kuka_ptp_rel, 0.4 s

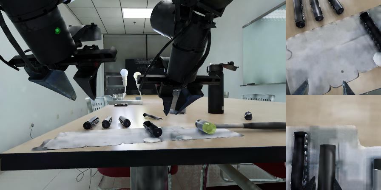R joints 39 100 65 -21 16 23, 365 -71 57, 56 12 -82, 18 -98 -2, 18. L joints -47 76 43 -17 -24 -25, 280 104 92, 68 -15 -71, -22 -98 0, 36. Camera -46 -13 97, 100 2 -2, 2 -100 -1

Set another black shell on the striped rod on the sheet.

R: PTP_REL {A1 -0.18, A2 -0.80, A3 -0.79, A4 0.07, A5 -0.89, A6 -1.12}
R: GRIP(0.0)
L: GRIP(36.4)
